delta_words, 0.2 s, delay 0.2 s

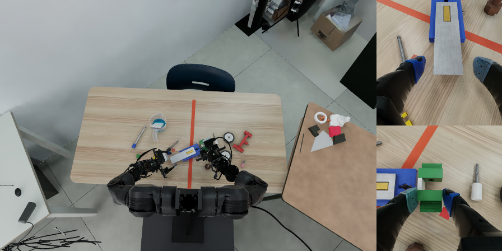R 84 1261 340, -30 71 64, 91 1 42, 30. L -96 1274 274, 80 49 36, 41 0 -91, 62. Camera 1324, -1 94 35, 100 1 0

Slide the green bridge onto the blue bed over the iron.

R right 0 close 30 L right 8 down 4 away 5 tipaway 0 open 1
